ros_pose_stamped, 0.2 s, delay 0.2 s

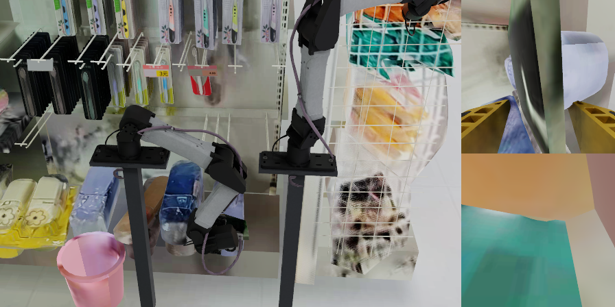R 277 -501 806, 84 1 -54, 2 -100 2, 94. L 145 3 102, 86 -16 -48, -47 10 -88, 71. Camera -1270 -137 1418, 82 6 -57, 7 -100 0
right_pose: {position: {x: 0.2770, y: -0.5009, z: 0.8061}, orientation: {x: 0.877, y: 0.016, z: 0.481, w: 0.004}}
right_gripper: {position: 0.0940}
left_pose: {position: {x: 0.1451, y: 0.0035, z: 0.1017}, orientation: {x: -0.546, y: 0.664, z: -0.392, w: 0.327}}
left_gripper: {position: 0.0714}

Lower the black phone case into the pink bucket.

right_pose: {position: {x: 0.2770, y: -0.5009, z: 0.8064}, orientation: {x: 0.877, y: 0.016, z: 0.481, w: 0.004}}
left_pose: {position: {x: 0.1467, y: -0.0071, z: 0.1263}, orientation: {x: -0.543, y: 0.666, z: -0.399, w: 0.320}}
left_gripper: {position: 0.0701}
